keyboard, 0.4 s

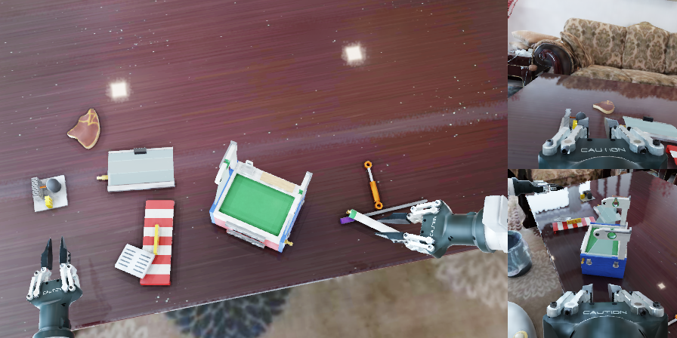R 224 970 264, -74 65 20, 26 0 96, 23. L -370 1052 257, -16 19 97, 98 -12 18, 24. Camera 1148, 0 93 36, 100 0 0

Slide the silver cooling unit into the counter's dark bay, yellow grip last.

L> a21 f21 w26 k7 j2 x1
